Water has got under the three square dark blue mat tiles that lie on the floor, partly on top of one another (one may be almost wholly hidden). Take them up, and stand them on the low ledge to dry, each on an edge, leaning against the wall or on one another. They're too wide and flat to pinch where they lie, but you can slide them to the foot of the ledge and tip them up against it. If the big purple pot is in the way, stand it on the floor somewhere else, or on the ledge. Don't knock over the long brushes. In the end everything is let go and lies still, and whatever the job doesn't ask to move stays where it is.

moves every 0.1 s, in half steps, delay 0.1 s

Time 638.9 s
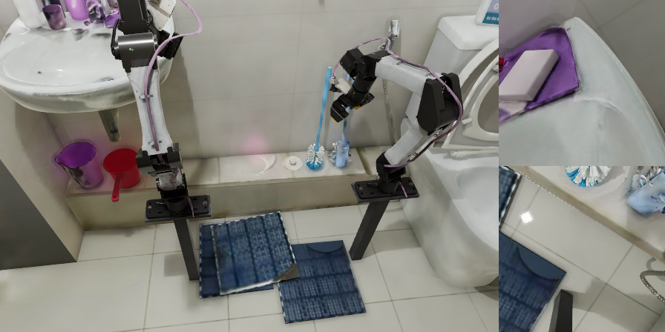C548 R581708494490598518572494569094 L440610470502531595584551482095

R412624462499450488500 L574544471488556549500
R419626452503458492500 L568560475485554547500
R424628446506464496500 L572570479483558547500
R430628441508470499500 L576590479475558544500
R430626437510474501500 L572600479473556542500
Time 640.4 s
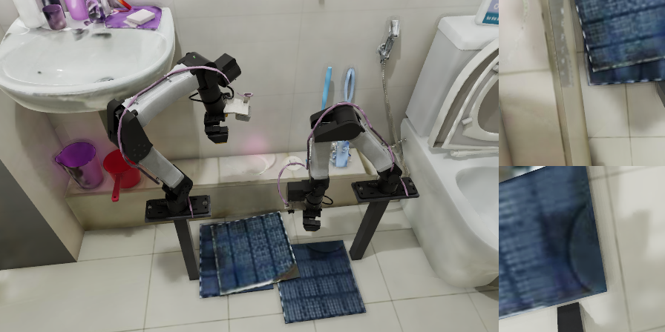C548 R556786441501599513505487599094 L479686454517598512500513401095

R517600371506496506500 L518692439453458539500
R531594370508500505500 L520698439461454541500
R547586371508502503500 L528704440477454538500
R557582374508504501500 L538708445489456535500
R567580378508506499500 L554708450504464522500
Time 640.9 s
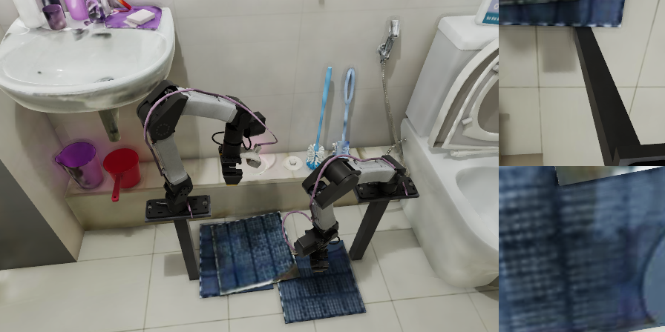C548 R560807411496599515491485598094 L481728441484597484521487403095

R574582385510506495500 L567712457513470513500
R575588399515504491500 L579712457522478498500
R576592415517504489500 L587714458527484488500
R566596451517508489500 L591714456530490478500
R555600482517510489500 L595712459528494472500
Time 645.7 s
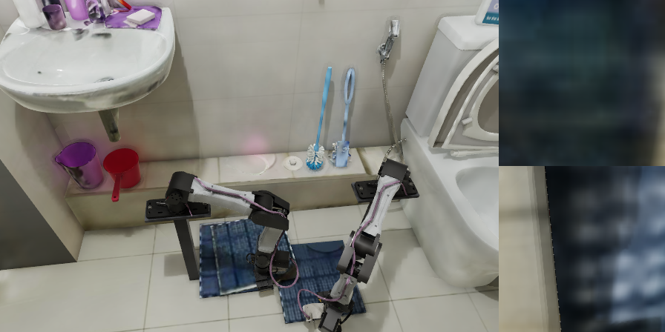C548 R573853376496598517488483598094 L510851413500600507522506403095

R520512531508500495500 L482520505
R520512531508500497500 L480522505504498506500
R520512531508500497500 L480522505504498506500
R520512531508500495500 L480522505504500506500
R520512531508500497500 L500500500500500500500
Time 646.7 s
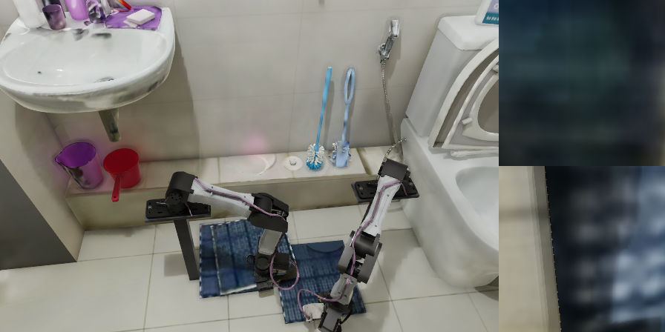C548 R573853376496598517488483598094 L510853414499600508522508403094

R520512531508500497500 L500494498
R520512531508500497500 L502494498
R520512531508500497500 L502494498
R520512531508500497500 L489492517510502507500
R520512531508500495500 L475490536519504511500
R520512531508500495500 L460490553529508516500
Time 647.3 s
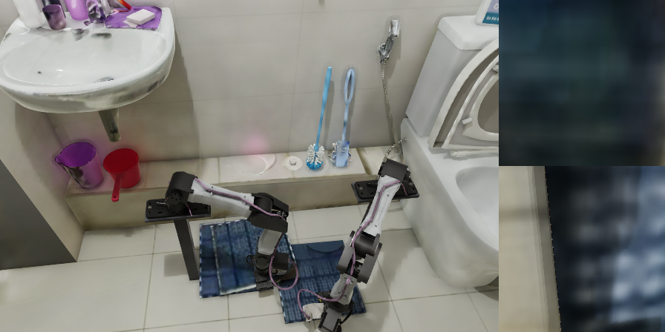C548 R573853376496598517488483598094 L510853414500600509522509403094

R520512531508500497500 L451490563535510521500
R520512531508500497500 L440490560531512522500
R520512531508500495500 L426490559526514524500
R520512531508500497500 L421488571534512524500
R520512531508500497500 L420484581540508525500
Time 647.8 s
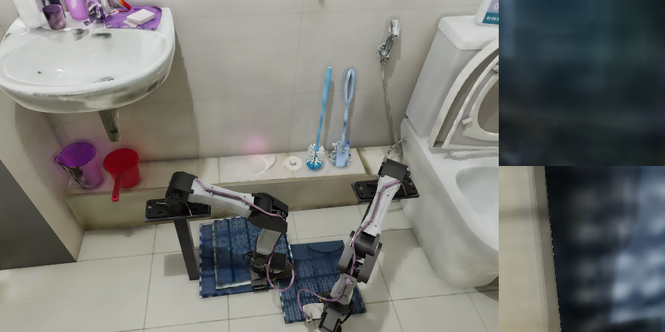C548 R573853376496598517488483598094 L502852421493597522514522404094

R520512531508500495500 L432484583542504523500
R520512531508500497500 L431480591548502523500
R520512531508500497500 L434482590547500521500
R520512531508500497500 L434482590547500521500
R520512531508500495500 L434482588547500521500
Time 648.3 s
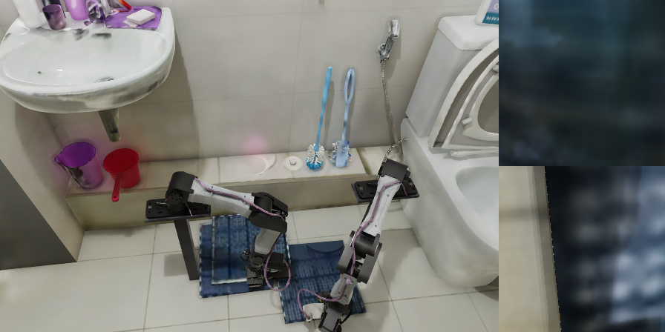C548 R573853376496598517488483598094 L501852421491597523511524404095

R520512531508500495500 L434482588547500521500
R520512531508500497500 L434482590547500521500
R520512531508500497500 L434482590547500521500
R520512531508500497500 L434482588547500521500
R520512531508500495500 L434482588547500519500
R520512531508500497500 L439458592547500519500
R520512531508500497500 L441436596547498519500
R520512531508500497500 L445414600547498519500
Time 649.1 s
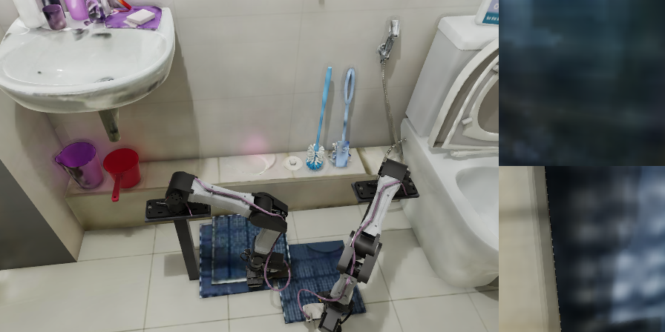C548 R573853376496598517488483598094 L501851421492597523511523403095

R520512531508500497500 L449400603547496519500
R520512531508500495500 L450384611547496517500
R520512531508500495500 L454372617547496515500
R520512531508500497500 L462354634543496511500
R520512531508500497500 L474346646539494509500
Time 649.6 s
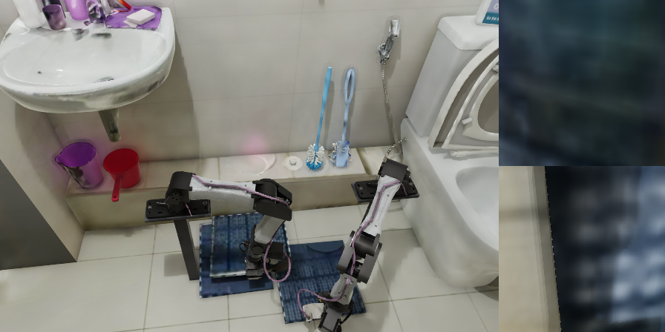C548 R573853376496598517488483598094 L500834423492598521511521403095

R520512531508500497500 L490350664528496502495
R520512531508500495500 L504358677522498498495
R520512531508500495500 L515370690517500493486
R520512531508500497500 L520380700517502491488
R520512531508500497500 L521386714521506489480
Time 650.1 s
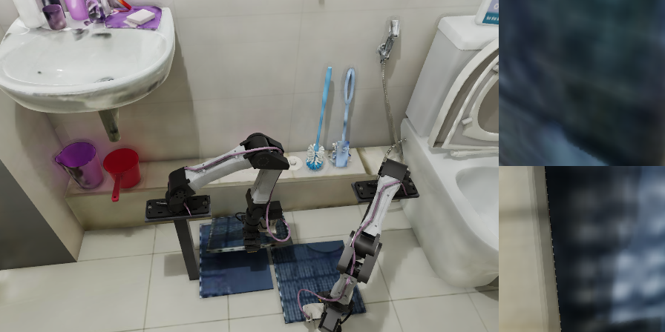C548 R573853376496598517488483598094 L498807435492600500513501401085

R520512531508500495500 L522390726527508490485
R520512531508500495500 L513394736533508492478
R520510531508500497500 L507400743538508495484
R520512531508500497500 L495416742540508499482
R520512531508500497500 L485430740542510503490
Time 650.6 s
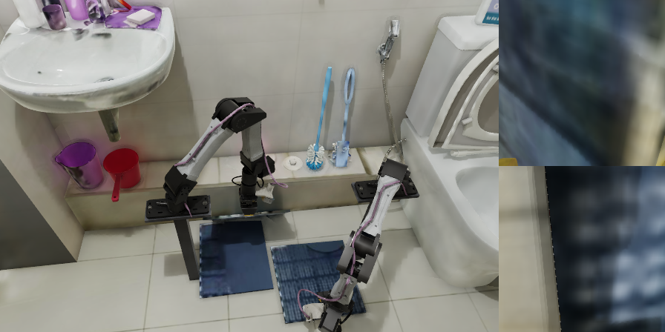C548 R573853376496598517488483598094 L495784459495598479513480403052

R520512531508500495500 L484452723550510506493
R520512531508500495500 L483468707556510508500
R520512531508500495500 L485484681558508508500
R520512531508500497500 L487496661556506508500
R520512531508500497500 L490504642552504506500
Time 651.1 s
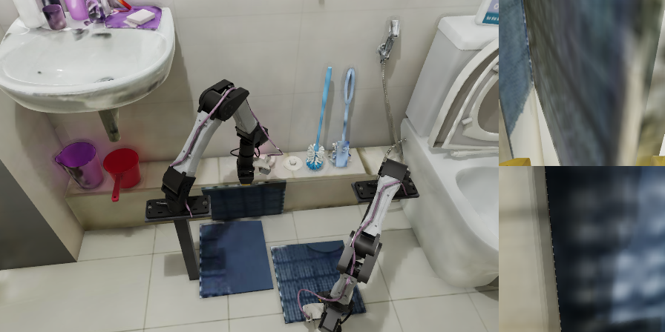C548 R573853376496598517488483598094 L493774485493599491511492401046

R520512531508500497500 L491512624544502505500
R520512531508500495500 L494518588532502502500
R520512531508500495500 L496524550520502499500
R520512531508500497500 L499528518508502499500
R520512531508500497500 L499528514506500498500
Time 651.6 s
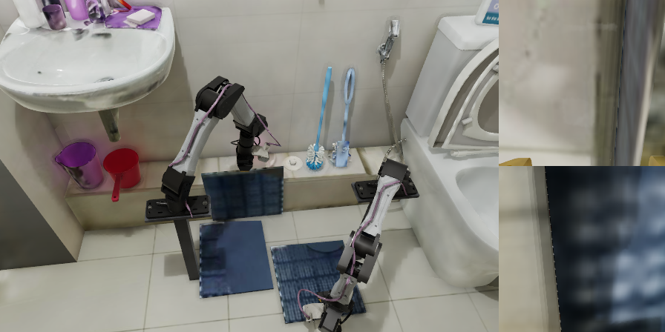C548 R573853376496598517488483598094 L492773498491599507510508401045

R520510531508500497500 L499528514506500498500
R520512531508500495500 L499528514506500498500
R520512531508500495500 L499528514506500498500
R520512531508500497500 L499528514506500498500
R520512531508500497500 L499504510
R520510531508500495500 L499480508504500500500
R520512531508500495500 L500462498502500502511
R520512531508500495500 L503444490500500502511
R520512531508500497500 L504460474498500500528
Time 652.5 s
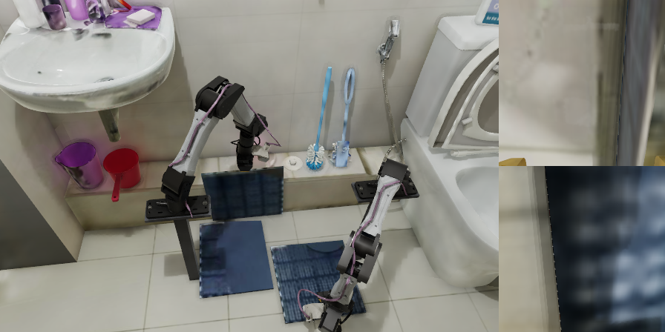C548 R573853376496598517488483598094 L492772499491599508509509401053

R520512531508500497500 L505484458496500498522
R520512531508500497500 L503524456490500497506
R520512531508500495500 L502550468486498497495
R520512531508500495500 L507562486486496495492
R520512531508500497500 L505572488484496495495
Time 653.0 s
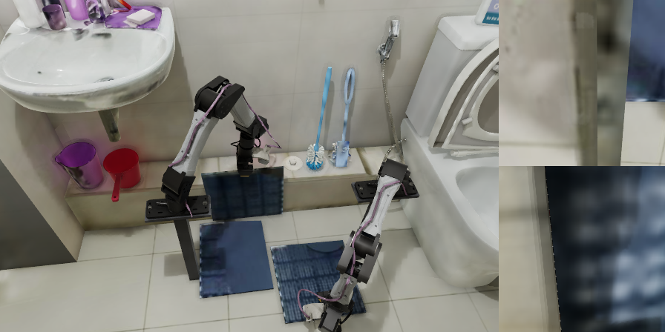C548 R573853376496598517488483598094 L492772494491599506508506401072

R520512531508500497500 L507552490486498495460
R520512531508500495500 L508528495492498493460
R520512531508500497500 L508512501496498494460
R520512531508500497500 L506510500496498496470
R520512531508500495500 L504512496496498498480
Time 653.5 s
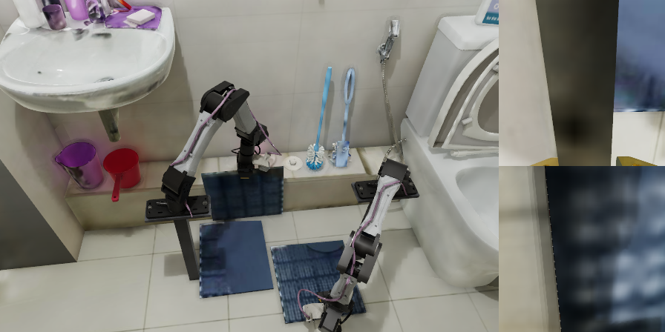C548 R573853376496598517488483598094 L492780492492600501509501400015

R520510531508500497500 L502514496496500498490
R520512531508500497500 L502518496498500498490
R520512531508500495500 L502522496498500498490
R520512531508500497500 L500522494
R520510531508500497500 L498522494
R520512531508500495500 L498522494
R520512531508500495500 L498522494
R520512531508500497500 L498522494
R520512531508500497500 L498522494
R520512531508500495500 L498522496
R520510531508500497500 L498522494
R511506515504500498500 L499488492
R500500500500500500500 L499452490494500500490
R503500516500500494500 L497400488492500499490
R508498531503502490500 L499350488492500499490
R511498543503502484500 L503310488494500498490
R514496555507502480500 L503298488
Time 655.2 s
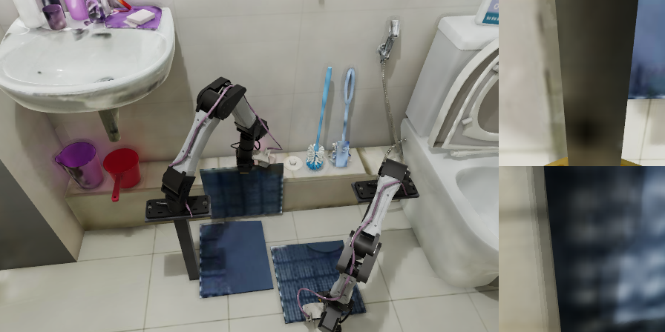C548 R573853376498599515488485598094 L492765491492600499509500400010

R513494565510500479500 L495300480496498502490
R513492567512500479500 L490304473496500506490
R511492567512498479500 L488302471499500508490
R509490567514498477500 L486298471501500510490
R509490575514498477500 L480304497501498510490
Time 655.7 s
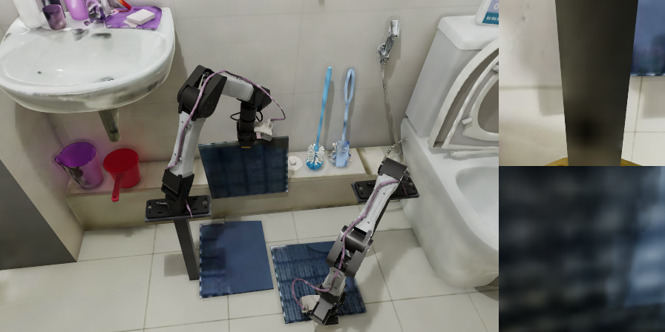C548 R573853384507599516490485598094 L494734491493600501509502400010

R506490581512498475500 L472308522503498512490
R507490601514498475500 L467352574503498510490
R506490615514496473500 L458398609499500510490
R505490621514496475500 L448464609491500513490
R505492623514494477500 L447504591485502517490
